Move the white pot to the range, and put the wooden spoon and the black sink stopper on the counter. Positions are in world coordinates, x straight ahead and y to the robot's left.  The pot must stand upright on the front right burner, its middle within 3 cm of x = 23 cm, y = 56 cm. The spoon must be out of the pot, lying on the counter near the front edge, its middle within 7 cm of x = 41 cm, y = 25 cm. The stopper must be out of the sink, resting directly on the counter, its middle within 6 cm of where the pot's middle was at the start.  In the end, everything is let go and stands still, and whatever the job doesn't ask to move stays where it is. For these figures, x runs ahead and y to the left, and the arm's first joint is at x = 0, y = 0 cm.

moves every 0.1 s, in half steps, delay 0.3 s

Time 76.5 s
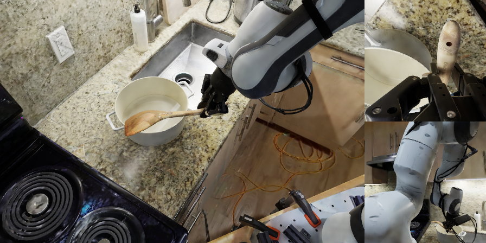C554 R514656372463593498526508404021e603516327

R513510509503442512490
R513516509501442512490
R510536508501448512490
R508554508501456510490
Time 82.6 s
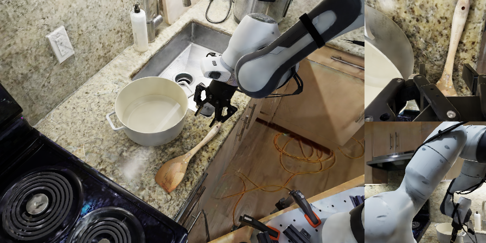C554 R516671377469594488577517438050e607531344

R472484503513498478500
R472492511513496480500
R471494516512498482500
R473494517511498485500
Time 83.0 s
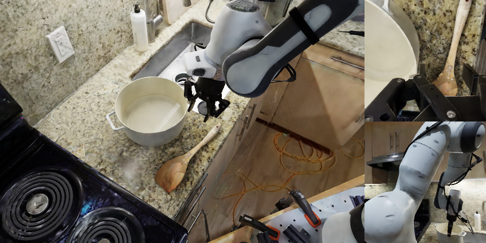C554 R510663375479598496580514442050e597522335

R480494518509500485500
R484494517507500488500
R484492517507502488500
R485494514507502488500
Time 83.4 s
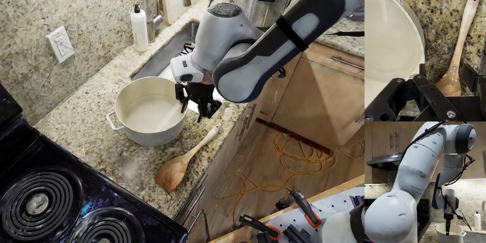C554 R505664375485599501583513446050e590521333

R483494515507502488500
R487494514505502488500
R493492512504502491500
R497492513502504491500
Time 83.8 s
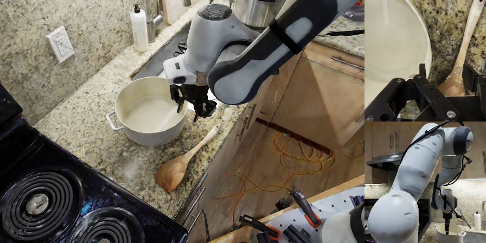C554 R503664375487599504584513448050e587521333

R502494514500504494500
R504494514500504494500
R503496512500504494500
R503496510500504494500
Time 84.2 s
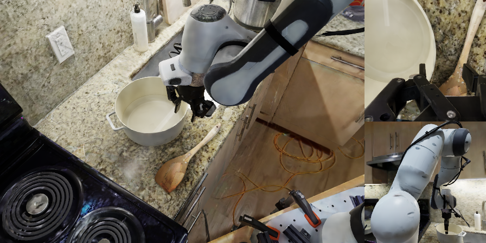C554 R501663375488599505585513449050e585521333

R503494510500504494500
R501494510500504494500
R501494510500504494500
R501494510500504494500
R501494510500504494500
R501494510500504494500
R500496508500502494500
R499496504
hold
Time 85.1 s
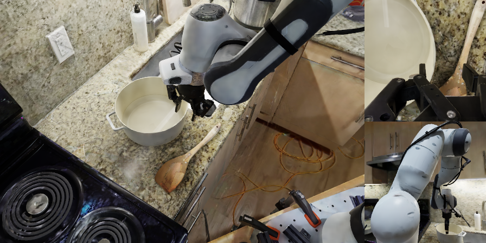C554 R502663376489599505585512448050e585521333

hold
hold
hold
R500524506500502500490
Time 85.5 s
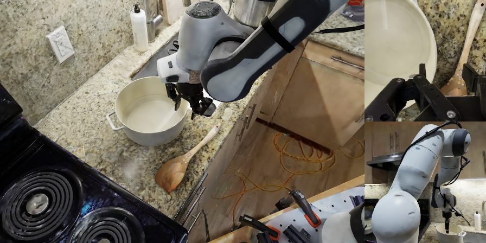C554 R501663377491599506585510448050e584521333

R495546512500502500490
R491570513500500500493
R482590509
R474598505498500507500
R472596503496500509500
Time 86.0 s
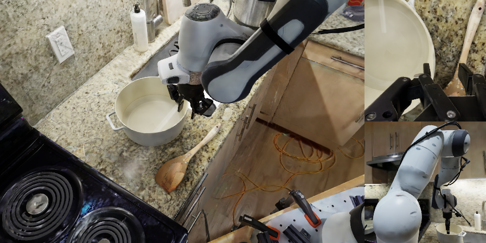C554 R503665378494600507584509447040e583522334

R473582501496500509500
R474566503496500509500
R476552502498500509500
R478542502498500509500
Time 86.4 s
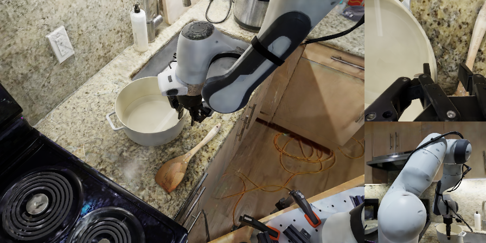C554 R503677379495600507585508447040e578529339

R479536499498500507500
R481532499498500507500
R483528498498500507500
R483528496498500509500
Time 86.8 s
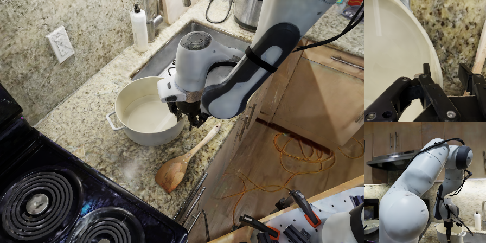C554 R501683380495600506584508447040e576534343

R484526496498498509500
R484526496498498509500
R484526496498500507500
R484526496498500507500
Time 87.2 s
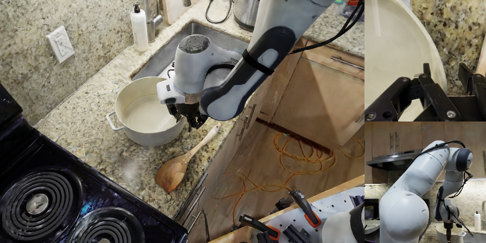C554 R501686380495600506584508447040e574536344

R484526494498500507500
R484522494498500509500
R486518493498500509500
R486514495498500509500
